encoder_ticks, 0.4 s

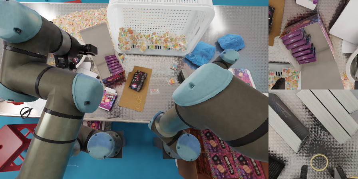R joints 47 -86 128 -133 -90 -173, 396 -393 61, 0 0 -100, -76 -65 0, 37. L joints 74 -126 112 -103 -83 -15, 372 269 417, 46 1 -89, -2 100 0, 88. Camera 34 38 852, 37 2 -93, 1 -100 -2
2579,1075,3508,537,1025,79,37,2884,612,3320,879,1106,1879,88

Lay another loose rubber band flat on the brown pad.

2579,1108,3524,487,1025,78,38,2884,612,3320,879,1106,1879,88
